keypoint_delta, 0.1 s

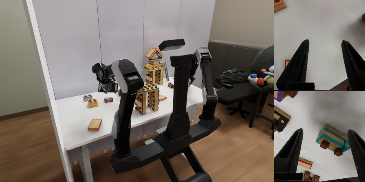R 429 556 1387, -32 95 1, 78 27 -56, 64. L -160 424 922, 2 71 71, 100 0 -2, 50. Camera 613, 0 41 91, 100 0 0

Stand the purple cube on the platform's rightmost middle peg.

R491497495506498514509502540 L500500500505499499496499500
